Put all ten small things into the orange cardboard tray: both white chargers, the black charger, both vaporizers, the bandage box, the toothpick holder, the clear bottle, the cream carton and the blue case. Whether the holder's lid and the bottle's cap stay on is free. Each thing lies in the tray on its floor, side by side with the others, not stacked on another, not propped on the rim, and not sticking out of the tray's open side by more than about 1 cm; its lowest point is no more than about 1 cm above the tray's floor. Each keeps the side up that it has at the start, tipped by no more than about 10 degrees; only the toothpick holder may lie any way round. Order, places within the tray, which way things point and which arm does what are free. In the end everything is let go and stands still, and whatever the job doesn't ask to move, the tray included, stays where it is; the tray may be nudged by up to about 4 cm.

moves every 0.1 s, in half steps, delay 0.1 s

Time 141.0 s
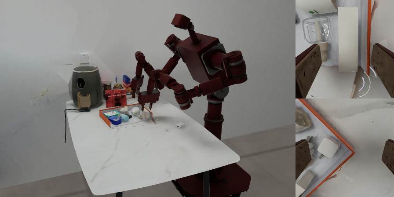C520 R472686764485599505531500595074e518670786 L493695722484594530589500546055e541633640

L500474500e486470491
L500486500e490476492
L499496497
hold
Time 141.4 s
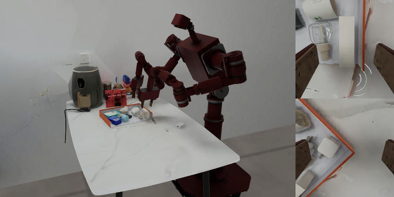C520 R472686764485599505531500595074e518670786 L493690723484594531589500546058e540629639

hold
L503502499e501502498
L511506493501506498500e503506492
L522510487499516497500e505512487
L533514480498522495500e507518481
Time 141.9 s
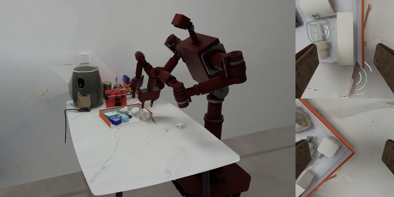C520 R472686764485599505531500595074e518670786 L495691721486594531591500542058e540630637

L543516475498528495500e512522474
L552518470500532494500e514528469
L560520464501536492500e518532464
L566520460501540492500e521534461
